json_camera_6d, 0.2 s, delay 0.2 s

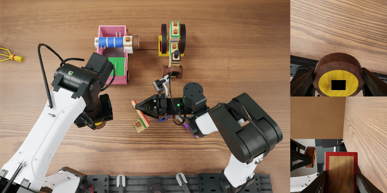R -19 39 807, -99 6 9, 10 28 95, 31. L -143 68 730, -1 41 91, 97 -23 12, 51. Camera 905, -1 -32 -95
{"right": {"position": [-0.019, 0.039, 0.807], "rotation": [-0.028, -0.957, 0.289, 0.102, 0.285, 0.953], "gripper": 0.031}, "left": {"position": [-0.143, 0.068, 0.730], "rotation": [-0.259, -0.883, 0.392, 0.966, -0.231, 0.117], "gripper": 0.051}}

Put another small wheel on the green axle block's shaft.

{"right": {"position": [-0.019, 0.039, 0.807], "rotation": [-0.029, -0.957, 0.289, 0.102, 0.285, 0.953], "gripper": 0.000}, "left": {"position": [-0.092, 0.085, 0.707], "rotation": [-0.468, -0.826, 0.315, 0.883, -0.454, 0.119], "gripper": 0.010}}
